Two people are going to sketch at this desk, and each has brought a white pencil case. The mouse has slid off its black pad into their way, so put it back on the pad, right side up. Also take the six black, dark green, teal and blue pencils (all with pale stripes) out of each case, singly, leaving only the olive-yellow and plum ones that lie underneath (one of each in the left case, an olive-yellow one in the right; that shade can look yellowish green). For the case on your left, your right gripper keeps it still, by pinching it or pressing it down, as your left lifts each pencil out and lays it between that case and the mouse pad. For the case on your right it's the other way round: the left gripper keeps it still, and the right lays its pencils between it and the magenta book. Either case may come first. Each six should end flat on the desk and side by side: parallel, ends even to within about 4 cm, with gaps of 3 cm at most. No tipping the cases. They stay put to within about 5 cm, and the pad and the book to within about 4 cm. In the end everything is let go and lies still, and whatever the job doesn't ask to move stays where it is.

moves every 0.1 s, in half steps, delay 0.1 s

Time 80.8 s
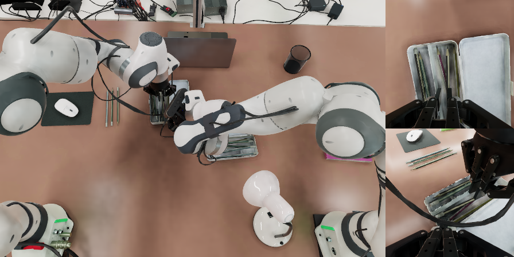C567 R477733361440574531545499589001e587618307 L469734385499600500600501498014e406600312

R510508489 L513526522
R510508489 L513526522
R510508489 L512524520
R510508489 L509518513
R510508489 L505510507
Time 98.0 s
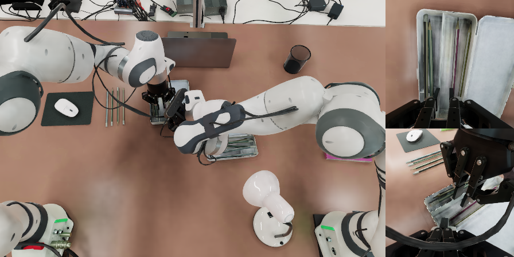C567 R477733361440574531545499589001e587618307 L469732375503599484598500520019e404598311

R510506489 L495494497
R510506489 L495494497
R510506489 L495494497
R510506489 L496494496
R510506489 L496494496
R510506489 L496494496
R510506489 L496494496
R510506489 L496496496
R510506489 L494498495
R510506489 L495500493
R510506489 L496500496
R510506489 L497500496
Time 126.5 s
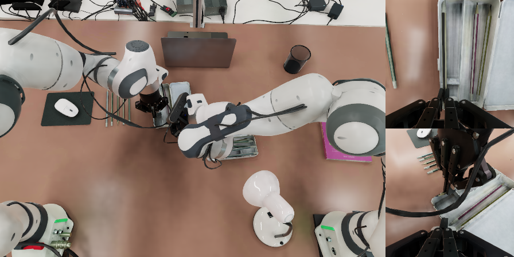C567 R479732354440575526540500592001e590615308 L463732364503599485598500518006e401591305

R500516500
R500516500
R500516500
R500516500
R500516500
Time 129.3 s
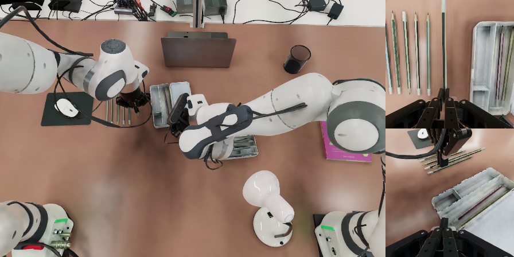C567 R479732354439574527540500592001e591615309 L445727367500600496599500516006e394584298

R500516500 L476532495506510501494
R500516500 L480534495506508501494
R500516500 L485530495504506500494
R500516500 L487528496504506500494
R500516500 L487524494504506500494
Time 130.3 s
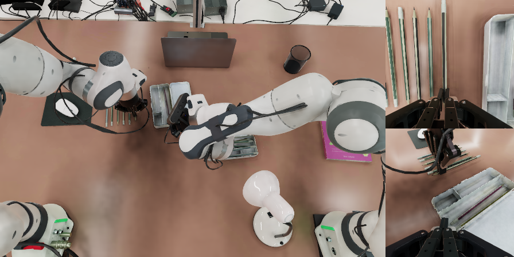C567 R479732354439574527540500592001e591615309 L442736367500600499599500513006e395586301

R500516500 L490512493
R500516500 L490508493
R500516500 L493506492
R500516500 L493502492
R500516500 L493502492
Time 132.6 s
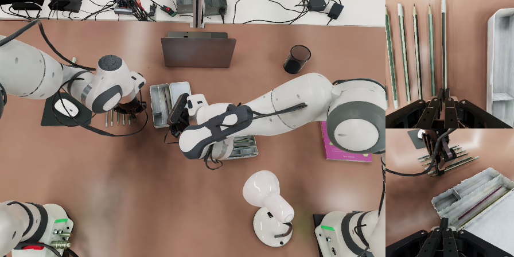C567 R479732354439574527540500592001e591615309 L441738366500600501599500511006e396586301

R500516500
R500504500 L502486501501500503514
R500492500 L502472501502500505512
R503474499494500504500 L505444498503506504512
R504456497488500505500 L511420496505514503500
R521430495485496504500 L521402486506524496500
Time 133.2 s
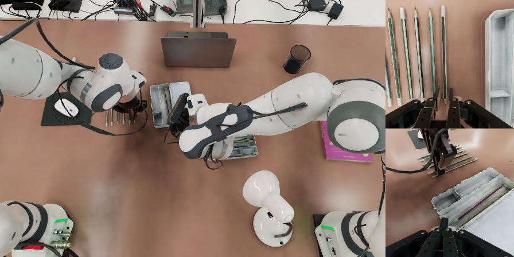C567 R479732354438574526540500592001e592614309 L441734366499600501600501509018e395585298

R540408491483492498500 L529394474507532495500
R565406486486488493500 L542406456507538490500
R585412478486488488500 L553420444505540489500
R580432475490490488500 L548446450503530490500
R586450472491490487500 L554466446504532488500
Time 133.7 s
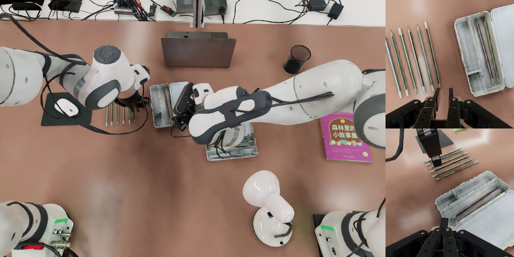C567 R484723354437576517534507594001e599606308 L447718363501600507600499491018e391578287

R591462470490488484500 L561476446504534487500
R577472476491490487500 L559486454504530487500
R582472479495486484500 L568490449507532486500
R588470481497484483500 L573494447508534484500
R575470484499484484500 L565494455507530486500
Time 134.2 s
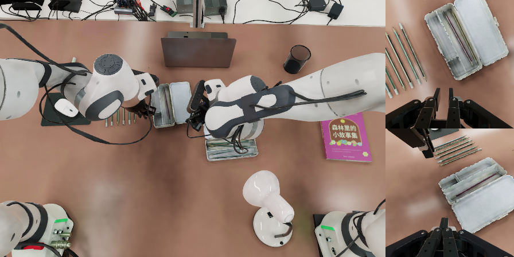C567 R500719350444582507527511596001e607594301 L457713353509599510595495468018e389575280

R580468484500482482500 L568496449508534484500
R585468482501478480500 L571494448511536483500
R574470486500482482500 L562494457508532484500
R583468486502480479500 L556494461507526486500
R589468484503478477500 L548494466508524488500
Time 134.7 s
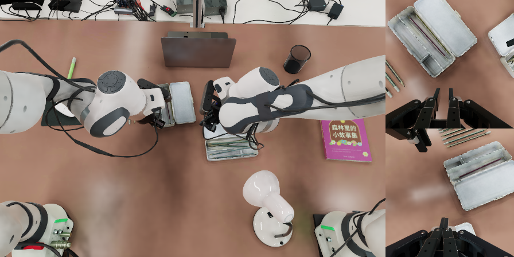C567 R513718347452588499517511598001e612587294 L469713344519598512585490448018e391575278

R574468486503482481500 L538492479507516490500
R579466486504482479500 L539494477505516489500
R584466484505480478500 L542494474505518489500
R572468487505484480500 L538494479504516491500
R578470488506484479500 L541496476505516489500
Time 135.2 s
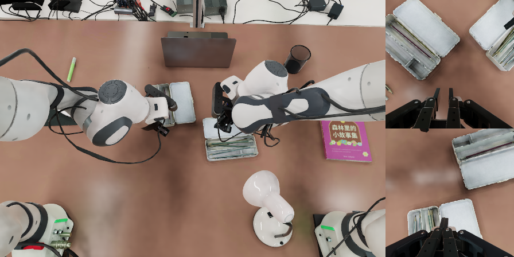C567 R527718344465593493505509599001e615582288 L474713339524596513577490437018e392575277

R583472486507484477500 L545496473506518487500
R569472488505486480500 L539498480505514489500
R573480488508488479500 L542500474505516489500
R578488488510488476500 L547500474506518487500
R566498489511490474500 L566502462510528485500
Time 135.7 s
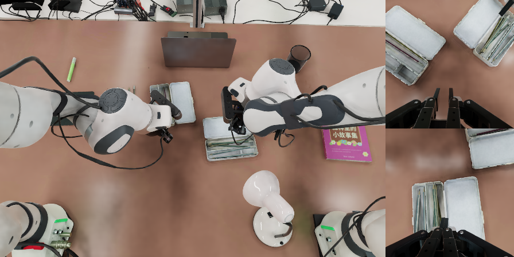C567 R541718342477597492494507600001e618579283 L480712334530594515569490428018e393575276

R552502490510492476500 L578504452512534481500
R528496494509496482500 L570508459510530485500
R513494497510498485500 L575514457511530483500
R504494502513500484500 L579516459512530481500
R498492504511502487500 L573516467508526484500
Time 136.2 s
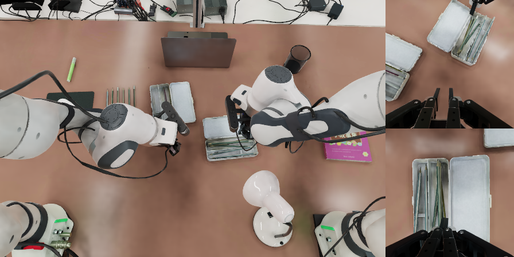C567 R550722340491599495488504599001e618579282 L490710325540590516552492415018e395575276

R494488504508504493500 L579522459509528482500
R492486507506504496500 L586524454511532483500
R495486511505504498500 L578522461508526484500
R495486511505504498500 L584530457509526482500
R493484510504504497500 L585534464511526483500
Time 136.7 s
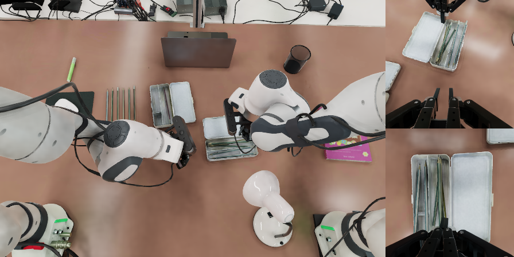C567 R551723339494600498488502599001e617579281 L500712316550586514535495406018e400578281

R491484509 L581534472510524485500
R491484509 L574540477507522486500
R494486508 L569540483507518486500
R500490504 L560538492506514487500
R504494502 L551534497504512488500
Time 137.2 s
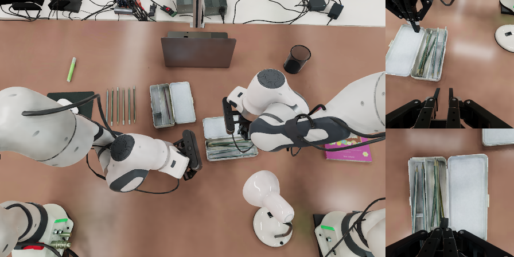C567 R549722341495600499489500599001e616579281 L509716308557581512520500402018e408583286

R503498499 L547530497504510488500
L542526501504510488500
L539524502504508488500
L537524503503508490500
L537524503498506490500
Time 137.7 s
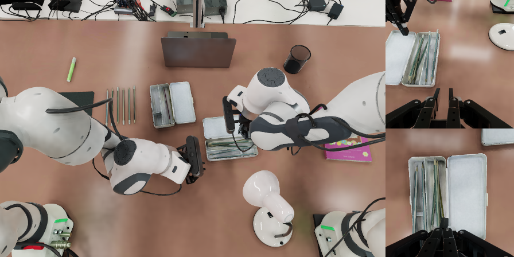C567 R550721341496600499489500599001e617578280 L513720306561578510513502401018e412588290

L537524503496504491500
L532520507496502491500
L530516511496498491500
L526512511496498491500
L526510511496498494500
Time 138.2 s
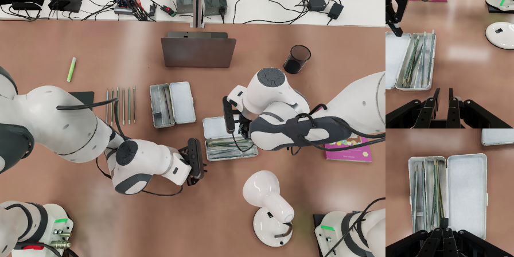C567 R550721341496600499489500599001e617578280 L514722305563577508510502401018e414591293

L524508510496498494500
L524506510496498494500
L521508508496498494500
L516508504
L509506500
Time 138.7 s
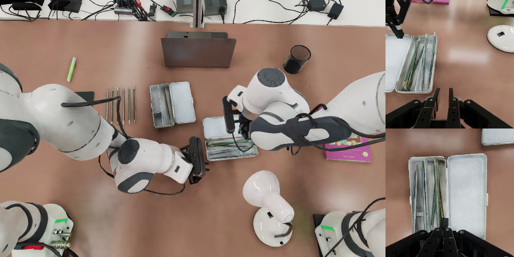C567 R550721341496600499489500599001e617578280 L517722306565576508511501401018e415592295

L504502497
L500498496
L497494496
L496494498
L496494500
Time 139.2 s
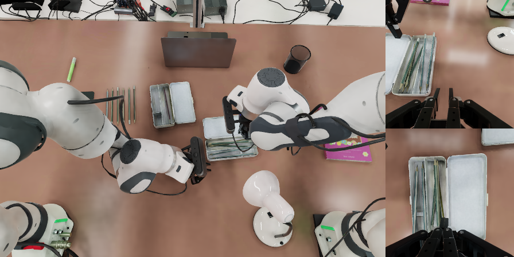C567 R550721341496600499489500599001e617578280 L518724306566575507511499401018e416595297

L495496502
L495496502
L495496502
L495496502
L495496502
L495496502
L495496502
L493496501
L494498499
L492502498
L492502498
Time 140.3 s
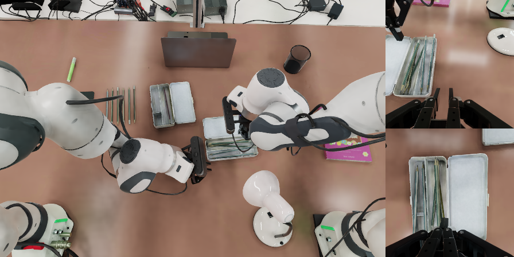C567 R550721340496600499489500599001e617578280 L518723306566575507511500401018e415594297

L494504499
hold
hold
hold
hold
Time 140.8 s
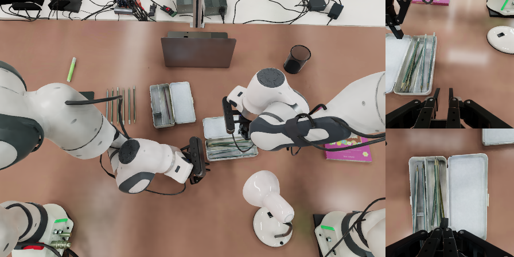C567 R550721340496600499489500599001e617578280 L517723306565575507511500401018e415594297

hold
Re518502513
Re538504532
Re558510549
R505502503e570516562
R505504503e576522567
Re577528570
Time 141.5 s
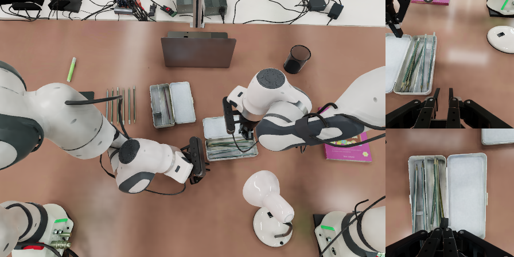C567 R551721341496600500489499599001e624580286 L517723306565576507511500401018e415594297

R487498498e577534570
R484492501e578538568
R484488505e578542564
R492488507e579544560
R496492507e579550557
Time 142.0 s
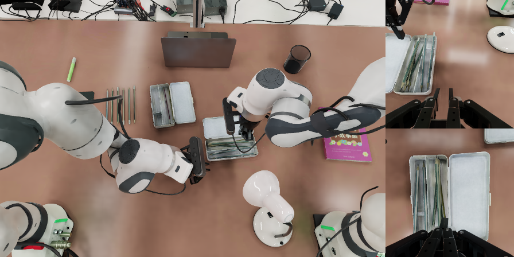C567 R550722340496600499489501599001e637586298 L517723306565576507511500401018e415594297

R501496503e578554555
Re574558553
Re571562551
Re565566548
Re563570545
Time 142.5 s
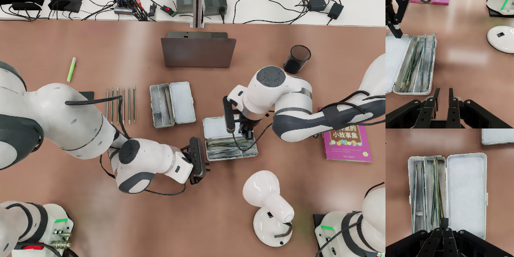C567 R550721341495600499489501599001e649594308 L517723306565576507511500401018e415594297

Re553562538
hold
hold
R504498502
R507498504
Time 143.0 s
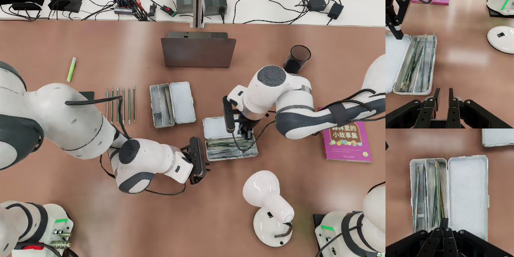C567 R549721340494600497489502599001e658605315 L517723306565576507511500401018e415594297

R507496504506500496500
R505498503
R506500501
R509502500
R507502499
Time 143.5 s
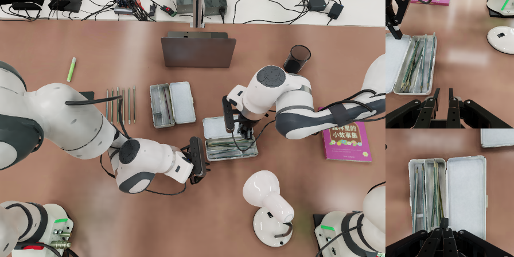C567 R549721341494600499490500599001e658606315 L517723306565575507511500401018e415594297

R507502499
R507502499
R507502499
R505502498
hold
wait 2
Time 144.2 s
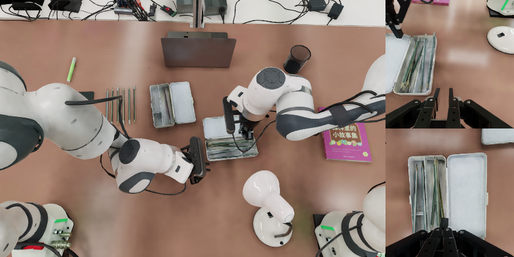C567 R550721341496600500489499599001e657604314 L517723306565576507511500401018e415594297

hold
R496500500
hold
hold
hold
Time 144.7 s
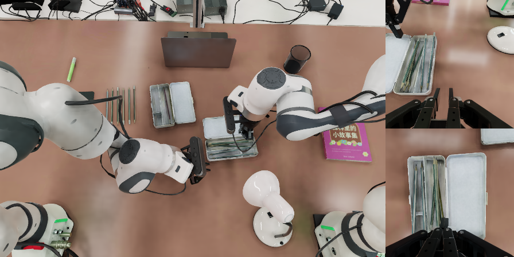C567 R550721341496600500490499599001e657604314 L517723306565576507511500401018e415594297

hold
R500512491499500502518 L508504511500500500482
R502526483498498504518 L513508522500500500482
R504536475498498504517 L523514539500500500482
R505542471497498505500 L533520550
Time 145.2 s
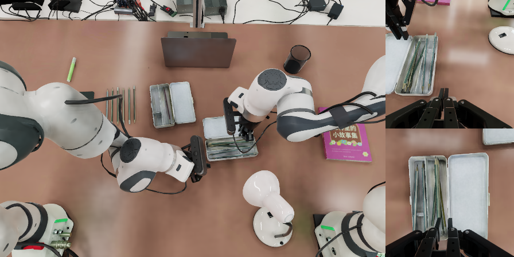C567 R550723340494600500489500599016e657604314 L518723308565576508512500401001e415594297

R502536474 L534522548
R497530479 L533526541
R494528486 L528528530
R488528492 L521528522500506496500
R485530495 L515532514502506496500
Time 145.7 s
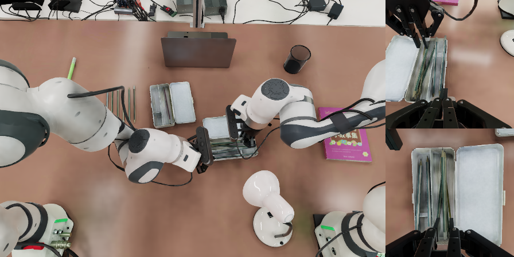C567 R552729336493600499489500599019e658605314 L522724315564576509514500401000e416596299

R481530493 L510536507502508496500
R479528494 L507536504502508496500
R479526494 L508536502502508496500
R479524496 L508534502502508496500
R479520498 L510532503504508496500
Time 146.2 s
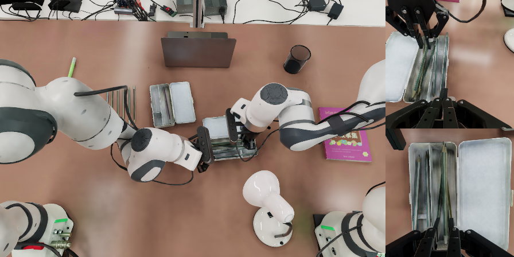C567 R553732336493600500489499599019e657606315 L523727316563577508515499401000e417598301

R479518498 L508532502504508496500
R478514500 L508532502504508496500
R476512499 L507532499504508496500
R476510499 L506530501505508494500
R476510499 L507526499505508494500
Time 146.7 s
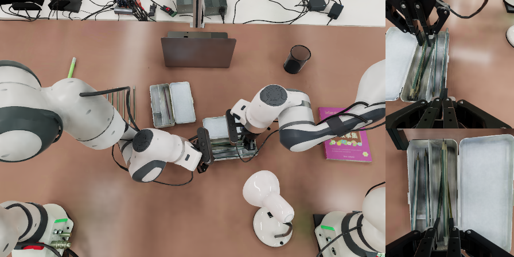C567 R553734335494600500488499599019e656606316 L522730317563577508514499401000e419600302

R476510499 L507522499505508494500
R479510498 L509518500503508495500
R485508499 L509514500503508495500
R493506501 L509514500503508495500
L506514501503508495500
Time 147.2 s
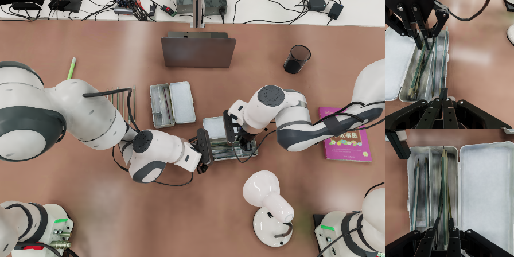C567 R550735335492600499488500599019e655609318 L522732316563577508514499401000e419602303

R505498503 L505514503503506495500
R506496501 L503514504
R506496501 L499514502
R506496501 L496514498
R504496500 L496514496
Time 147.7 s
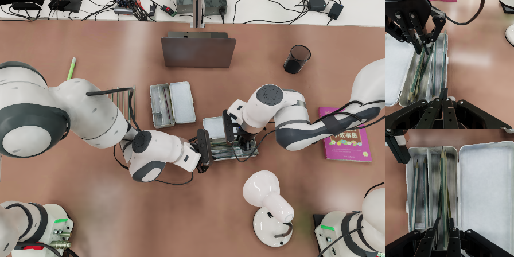C567 R550736335492600498489501599019e656611319 L524732317566575508511501401000e420604304

R504494500 L496514496
R504494500 L496514496
R504496500 L496514496
R506496501 L496514496
R506498501 L496514496
R506498501 L496514496
R506498501 L496514496
R506498501 L494514495
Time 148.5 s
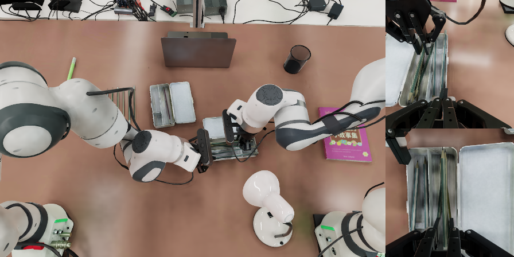C567 R549735335492600498489501599019e656611319 L524732317566575508511501401000e420604305

R505500498 L494514495
R504500497 L494514495
R502500496 L494514495
R502500496 L494514495
L494514495
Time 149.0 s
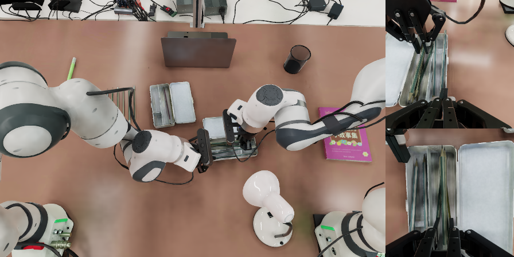C567 R550735336493600499488500599019e655610318 L524732317566575508511501401000e420604305

L494514495
L494514495
L494514495
R496500498 L494514495
R496500498 L494514495
R496500498501500503482 L494514495
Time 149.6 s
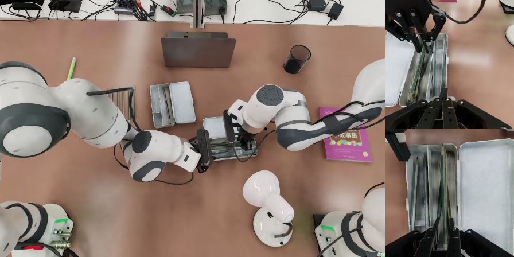C567 R551735336493600499488500599019e656610318 L524732317566575508511501401000e420604305

R496500498501500503482 L494514495
R498500499501500503483 L494514495
R500500500500500500494 L494514495
R501488503500500500494 L494514495
R499476502500500500494 L494514495
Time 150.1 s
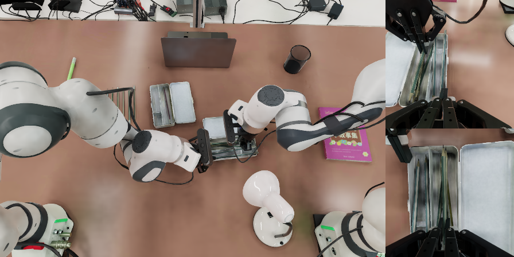C567 R550735335492600499488500599006e656609318 L524732317566575508511501401000e420604305

R501454503 L494514495
R504436500 L494514495
R532418507 L494514495
R557408515501498494494 L494514495
R584432524502496492494 L494514495
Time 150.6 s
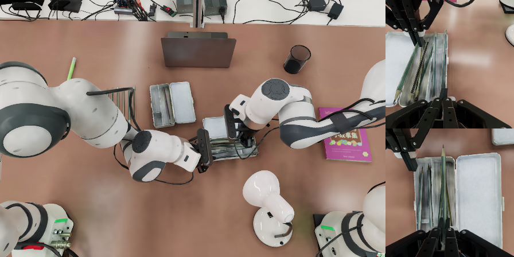C567 R549727335490599499490500599006e659607316 L524732317566575508511501401000e420604305

R600462528500496491494 L494514495
R605488528499496493494 L494514495
R601500526496496494494 L494514495
R596502528496496494494 L494514495
R592498531498496495494 L494514495
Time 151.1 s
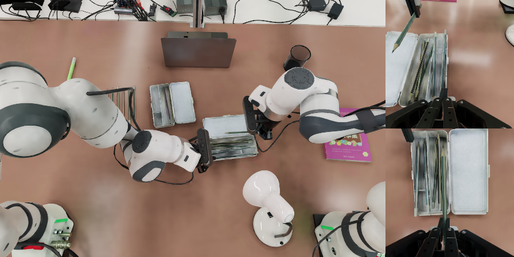C567 R568720341494600501490499600006e671601305 L524732317566575508511501401000e420604305

R563494522 L494514495
R563494525 L494514495
R569494528500496496494 L494514495
R581496534500496496494 L494514495
R563494531500496496494 L494514495
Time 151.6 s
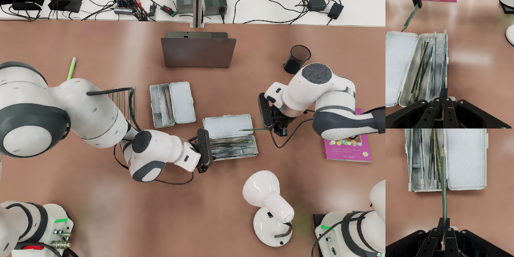C567 R582721345496600499491500600006e679601298 L524732317566575508511501401000e420604305

R567496531502494496494 L494514495
R571500533502494496494 L494514495
R580502536503494495494 L494514495
R586518539503494495494 L494514495
R583534540502494496494 L494514495
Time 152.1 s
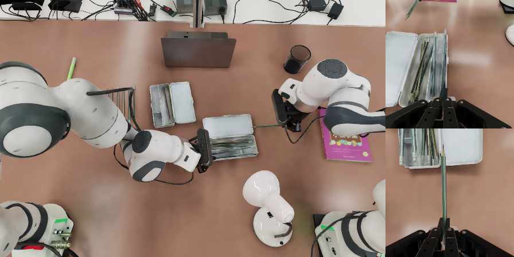C567 R595722349498600499491501600006e685601293 L524732317566575508511501401000e420604305

R574546535502494496494 L494514495
R548538529 L494514495
R527538527502494501494 L494514495
R512534526503494504494 L494514495
R505536525503494504494 L494514495
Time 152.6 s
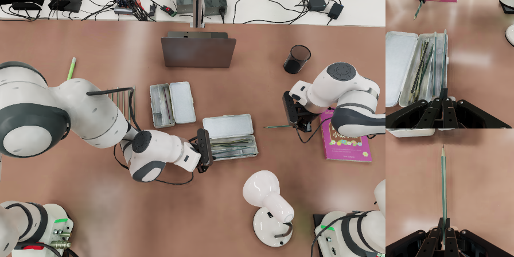C567 R608729351501600499491501600006e688603290 L524732317566575508511501401000e420604305

R499530524501494503494 L494514495
R493528523501494503494 L494514495
R489524526501494503494 L494514495
R487524527503496504494 L494514495
R487522527 L494514495
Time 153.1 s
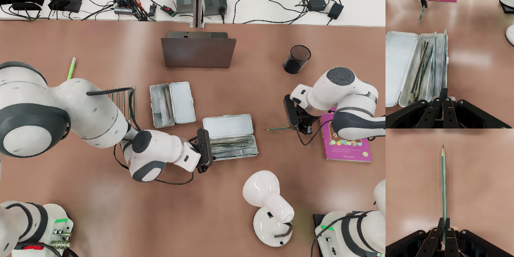C567 R610735351502600499490501599006e688604292 L524732317566575508511501401000e420604305

R487522527 L494514495
R485522526 L494514495
R483520525 L494514495
R481520524 L494514495
R481516524 L494514495
